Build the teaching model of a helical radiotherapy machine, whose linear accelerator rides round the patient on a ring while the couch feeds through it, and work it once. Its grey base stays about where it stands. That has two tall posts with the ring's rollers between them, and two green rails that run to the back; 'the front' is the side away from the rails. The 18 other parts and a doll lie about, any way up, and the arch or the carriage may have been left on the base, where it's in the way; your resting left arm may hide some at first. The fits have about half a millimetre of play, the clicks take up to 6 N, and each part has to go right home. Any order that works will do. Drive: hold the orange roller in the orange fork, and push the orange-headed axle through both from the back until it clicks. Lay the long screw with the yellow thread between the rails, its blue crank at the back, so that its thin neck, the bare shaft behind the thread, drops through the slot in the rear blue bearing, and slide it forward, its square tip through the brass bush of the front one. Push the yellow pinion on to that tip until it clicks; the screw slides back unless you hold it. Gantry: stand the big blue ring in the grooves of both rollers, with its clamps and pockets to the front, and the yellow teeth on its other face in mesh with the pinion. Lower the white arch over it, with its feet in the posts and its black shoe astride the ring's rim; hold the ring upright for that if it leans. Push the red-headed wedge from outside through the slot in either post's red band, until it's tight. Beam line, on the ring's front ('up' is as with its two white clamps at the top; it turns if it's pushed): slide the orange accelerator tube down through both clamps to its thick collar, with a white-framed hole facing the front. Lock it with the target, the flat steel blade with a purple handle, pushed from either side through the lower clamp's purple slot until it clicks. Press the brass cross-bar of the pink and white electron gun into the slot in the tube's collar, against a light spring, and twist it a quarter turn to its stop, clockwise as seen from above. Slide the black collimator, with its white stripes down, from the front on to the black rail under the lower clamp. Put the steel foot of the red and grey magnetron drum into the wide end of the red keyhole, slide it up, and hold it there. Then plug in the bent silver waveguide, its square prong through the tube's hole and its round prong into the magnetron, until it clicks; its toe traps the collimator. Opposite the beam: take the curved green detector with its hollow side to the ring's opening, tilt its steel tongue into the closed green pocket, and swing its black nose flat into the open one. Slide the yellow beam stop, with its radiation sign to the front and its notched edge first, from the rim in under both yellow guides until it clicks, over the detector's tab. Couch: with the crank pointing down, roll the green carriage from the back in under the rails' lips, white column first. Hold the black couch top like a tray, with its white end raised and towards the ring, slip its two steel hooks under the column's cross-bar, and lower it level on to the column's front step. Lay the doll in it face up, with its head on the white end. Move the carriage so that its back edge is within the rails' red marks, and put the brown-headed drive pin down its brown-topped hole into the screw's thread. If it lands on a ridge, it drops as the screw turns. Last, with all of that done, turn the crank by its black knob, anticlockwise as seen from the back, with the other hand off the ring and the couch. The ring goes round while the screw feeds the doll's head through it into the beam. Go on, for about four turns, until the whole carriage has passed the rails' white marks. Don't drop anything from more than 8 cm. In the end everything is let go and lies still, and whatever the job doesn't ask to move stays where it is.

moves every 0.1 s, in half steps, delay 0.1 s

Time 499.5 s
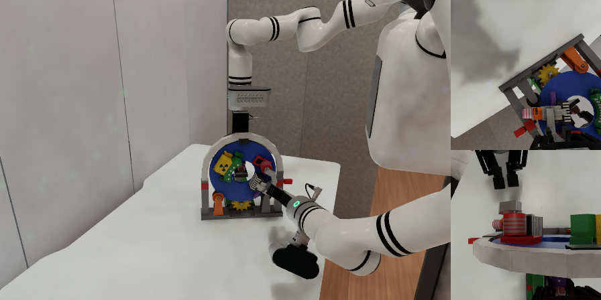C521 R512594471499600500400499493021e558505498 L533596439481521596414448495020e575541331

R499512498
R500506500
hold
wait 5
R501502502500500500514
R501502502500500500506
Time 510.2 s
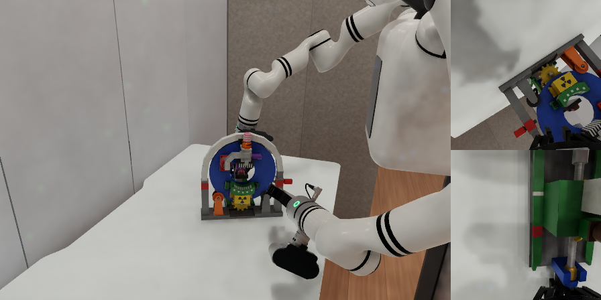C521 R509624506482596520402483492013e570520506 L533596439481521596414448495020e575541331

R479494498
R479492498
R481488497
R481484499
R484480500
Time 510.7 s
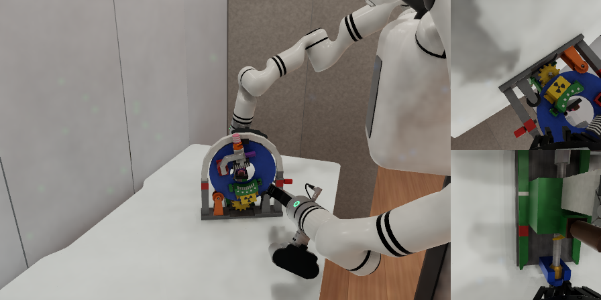C521 R506622505483596520402484492013e567519503 L533596439481521596414448495020e575541331

R489478499
R496476501
R501476502
R507478502
R511480503
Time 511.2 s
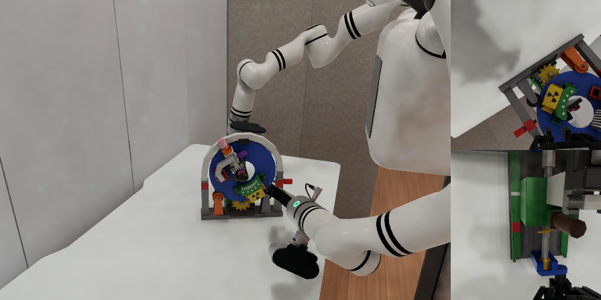C521 R505617505482596520402483492013e567516505 L533596439481521596414448495020e575541331

R518482503
R519486503
R519490503
R518494503
R513498503
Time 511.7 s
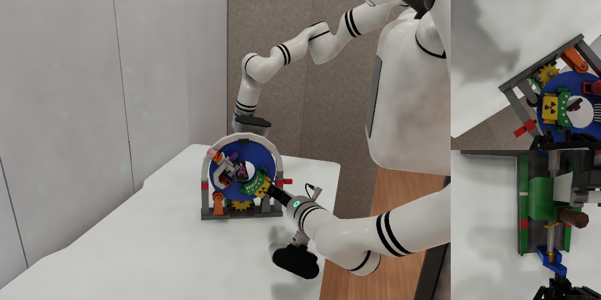C521 R508613505481596520402483493013e569515510 L533596439481521596414448495020e575541331

R513500501
R517502501
R513502501
R508502500
R504502501
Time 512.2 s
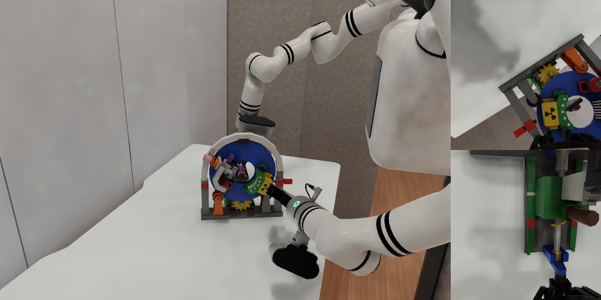C521 R510613506481596520402482493013e571515512 L533596439481521596414448495020e575541331

R504502501
R504502501
R504502501
R504500501
hold
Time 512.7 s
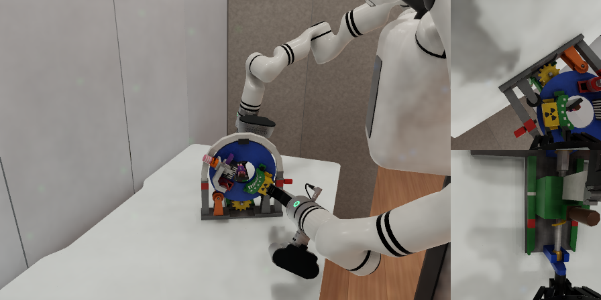C521 R511613506481596520402483492013e571515512 L533596439481521596414448495020e575541331

hold
hold
hold
hold
R508504500
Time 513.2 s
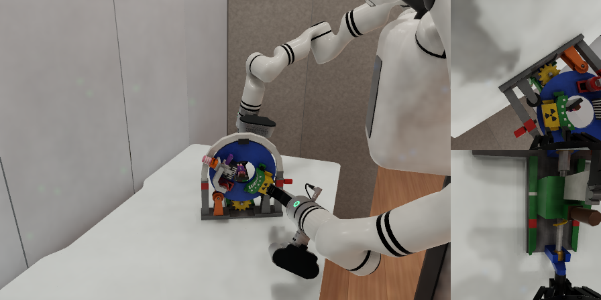C521 R511613506482596520402483493013e572515512 L533596439481521596414448495020e575541331

R517508501
R521512500
R517514501
R513518501
R508520500
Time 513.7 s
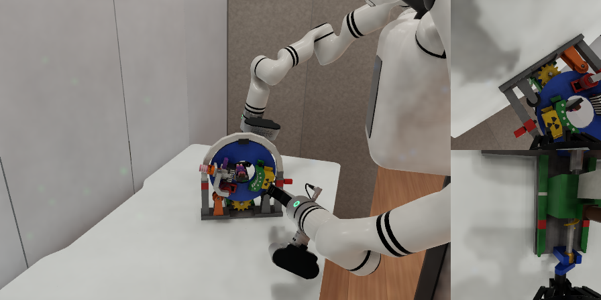C521 R514616506481596520402482493013e574516513 L533596439481521596414448495020e575541331

R502522499
R498522499
R491522498
R487520497
R482516497
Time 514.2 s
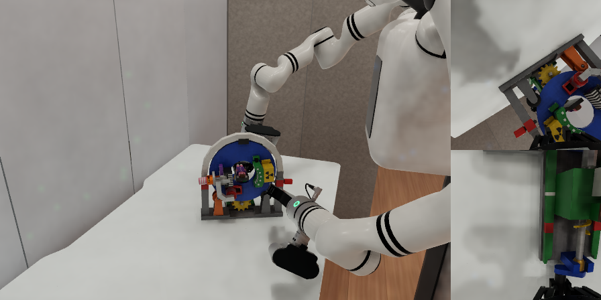C521 R514621506482596520402483493013e573519511 L533596439481521596414448495020e575541331

R481514497
R476510496
R474508497
R474502497
R474500497
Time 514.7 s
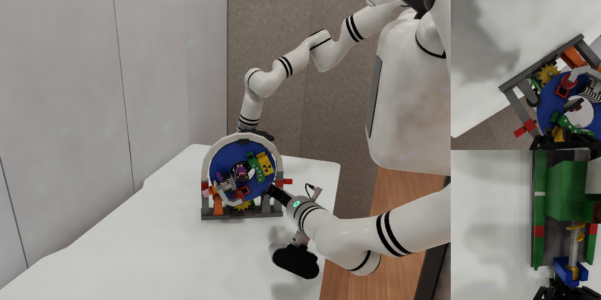C521 R510624506482596520402483493013e570520507 L533596439481521596414448495020e575541331

R474496497
R474492497
R477488498
R477486498
R479480500
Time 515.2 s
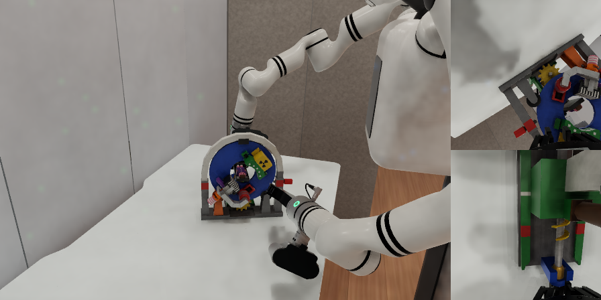C521 R506622505483597520402484493013e567518503 L533596439481521596414448495020e575541331

R484478500
R490474501
R494474502
R502476501
R507478502
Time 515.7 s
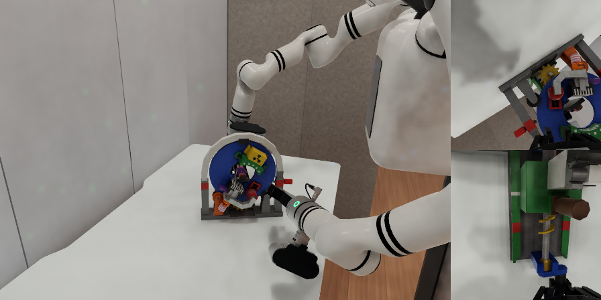C521 R504618505482596520402483493013e567516505 L533596439481521596414448495020e575541331

R513482503
R516484504
R519488503
R522490504
R524496504
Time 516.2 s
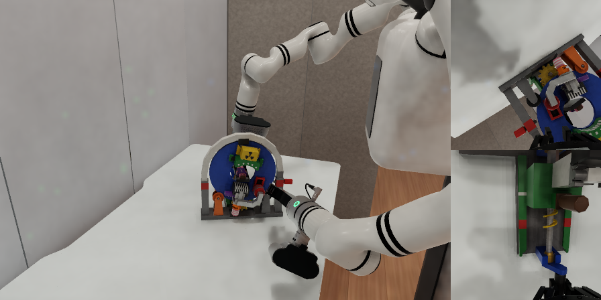C521 R508613505481596520402483493013e569515510 L533596439481521596414448495020e575541331

R522498504
R521502502
R519506503
R517510501
R515512502
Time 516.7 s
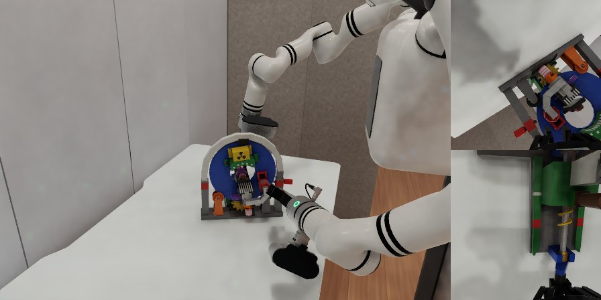C521 R513614506481596520402483493013e573515513 L533596439481521596414448495020e575541331

R513516501
R511518501
R504522501
R500522500
R493522498
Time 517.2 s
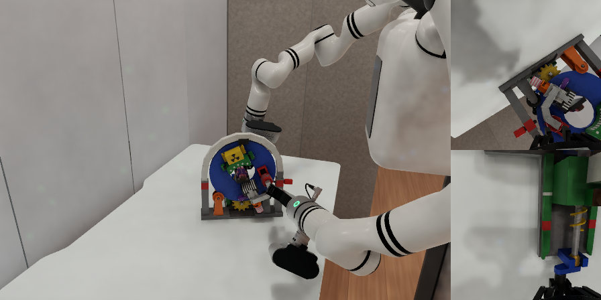C521 R515618506482596520402483493013e574517513 L533596439481521596414448495020e575541331

R489520499
R485518498
R481516497
R476512496
R474510497
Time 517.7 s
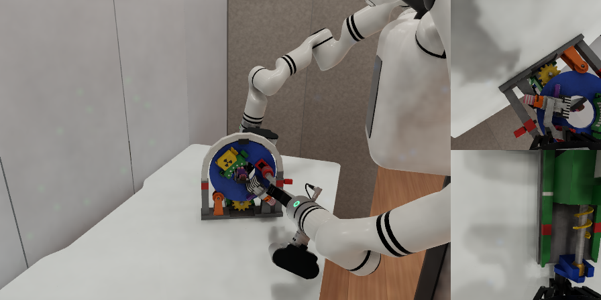C521 R512623506482596520402484493013e572519509 L533596439481521596414448495020e575541331

R474504497
R474502497
R472498497
R472494497
R475490499
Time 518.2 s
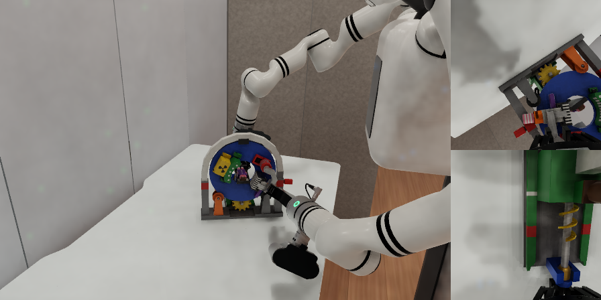C521 R508623505483597520402484493013e568519504 L533596439481521596414448495020e575541331

R475488499
R477482498
R479478500
R484476500
R490476501
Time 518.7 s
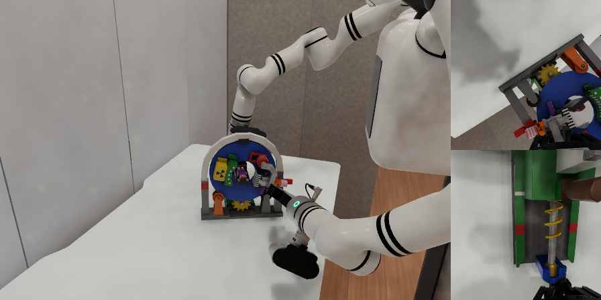C521 R505621505483596520402484493013e567518503 L533596439481521596414448495020e575541331

R496474501
R502476501
R509480504
R514482504
R518484503
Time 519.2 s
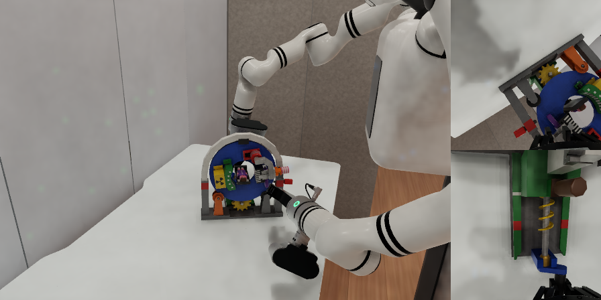C521 R506615505481596520402483493013e568515508 L533596439481521596414448495020e575541331

R520488505
R522492504
R524496504
R522500504
R521504502
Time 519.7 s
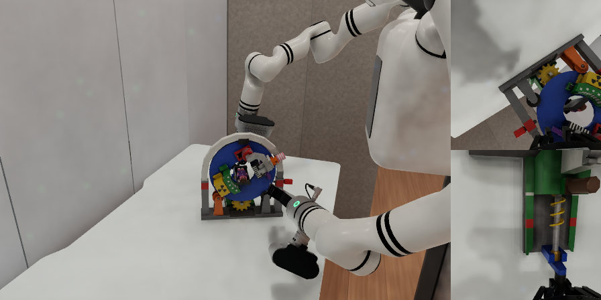C521 R511613506482596520402483493013e571514512 L533596439481521596414448495020e575541331

R517508501
R517510501
R513514501
R511518501
R506520500
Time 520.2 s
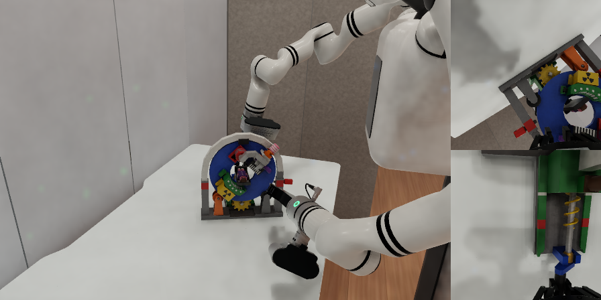C521 R515616506482596520402483493013e574516514 L533596439481521596414448495020e575541331

R502520499
R496522499
R491520498
R491512498
R491508498
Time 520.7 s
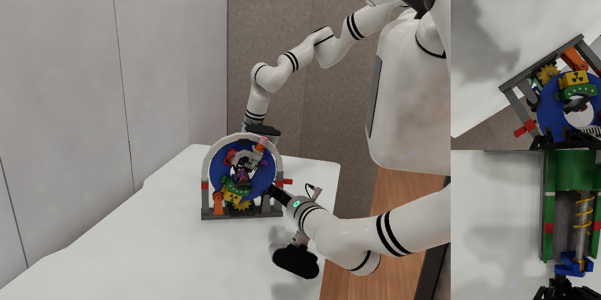C521 R515620506482596520402483493013e573518512 L533596439481521596414448495020e575541331

R487510499
R487510499
R485508500
R485508500
R487506499
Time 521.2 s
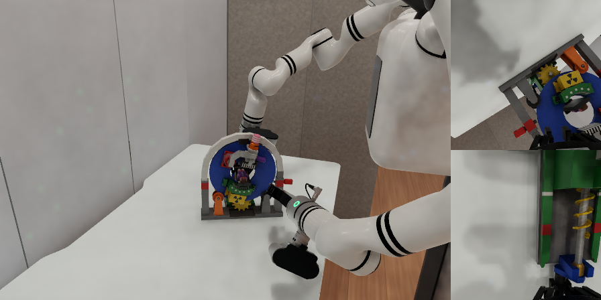C521 R513623506482596520402483493013e572519510 L533596439481521596414448495020e575541331

R492502500
R494500500
R496500501
hold
hold
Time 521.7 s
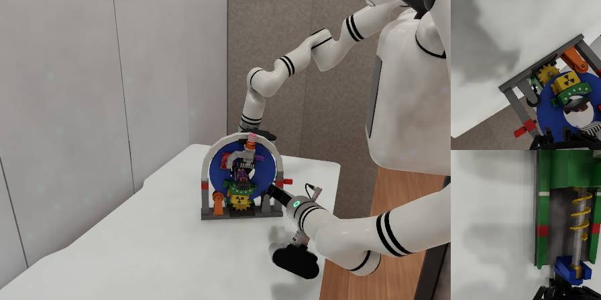C521 R512623506482596520402483493013e572519509 L533596439481521596414448495020e575541331

hold
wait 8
R500500500500500500514
R500500500500500500510
R500500500500500500508
hold
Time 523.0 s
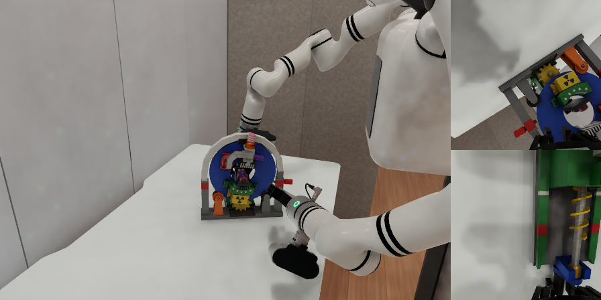C521 R512623506482596520402483493023e572519509 L533596439481521596414448495020e575541331

hold
hold
R503490497
R505482495
R507462494
R510446493
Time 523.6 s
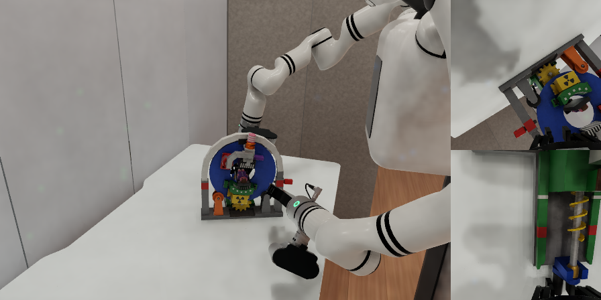C521 R513620504482596520402483493023e572518510 L533596439481521596414448495020e575541331

R510436491
R510436493
R506460498
R501486504
hold
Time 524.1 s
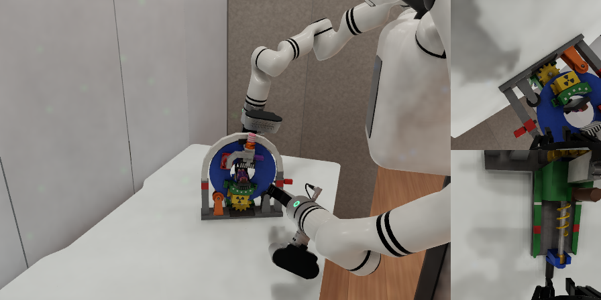C521 R514609503482596520402483492023e572513515 L533596439481521596414448495020e575541331

hold
hold
hold
hold
hold
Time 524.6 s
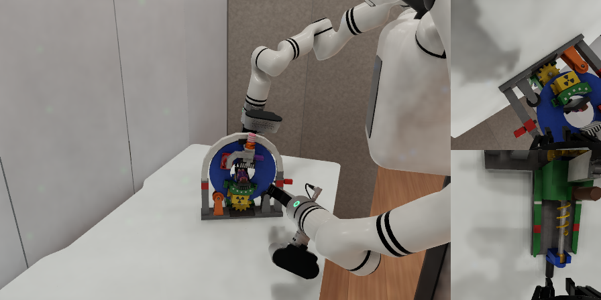C521 R514609503482596520402483493023e572512515 L533596439481521596414448495020e575541331

hold
hold
hold
hold
hold
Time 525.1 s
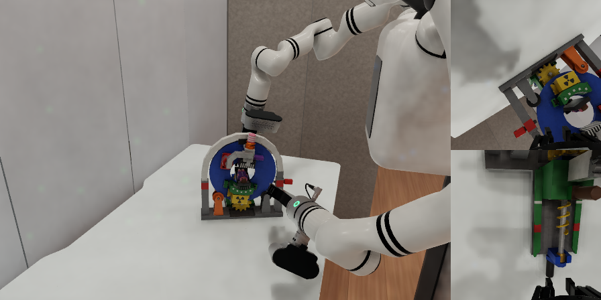C521 R514609503482596520402483493023e572512515 L533596439481521596414448495020e575541331

hold
hold
hold
hold
hold
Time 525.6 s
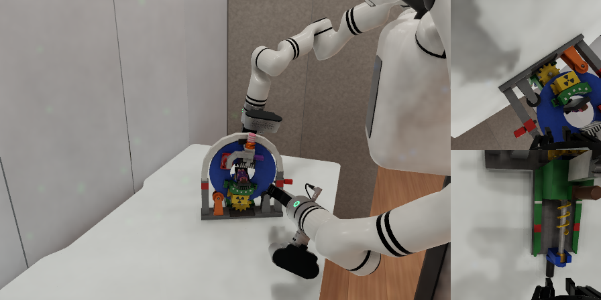C521 R514609503482596520402483493023e572512515 L533596439481521596414448495020e575541331

done
